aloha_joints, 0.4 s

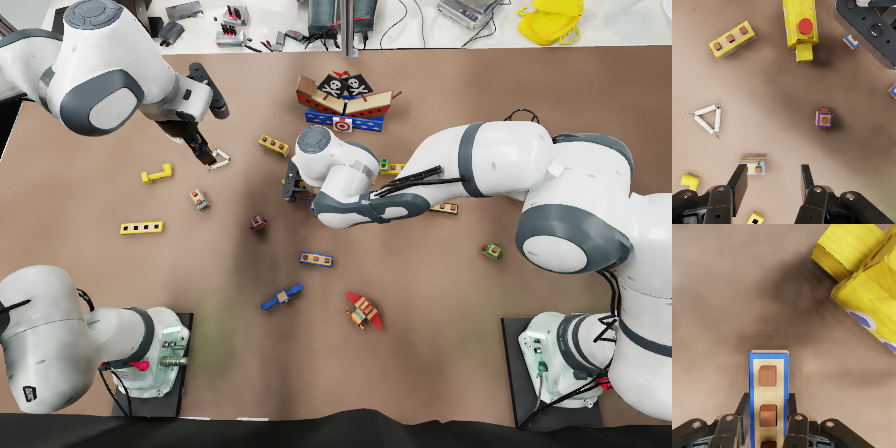R joints 45 48 16 -87 -15 132 -16, 369 71 35, -1 0 -100, 99 -16 -1, 32. L joints -62 -21 33 -137 14 119 19, 401 333 293, 0 0 -100, -83 -55 0, 49. Camera 10 0 946, 31 4 -95, 1 -100 -4
[-1.085, -0.367, 0.580, -2.394, 0.238, 2.078, 0.332, 0.55, 0.792, 0.836, 0.280, -1.518, -0.270, 2.313, -0.273, 0.36]

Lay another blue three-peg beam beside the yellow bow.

[-1.085, -0.367, 0.580, -2.394, 0.238, 2.078, 0.332, 0.55, 0.807, 0.854, 0.268, -1.497, -0.270, 2.312, -0.274, 0.00]
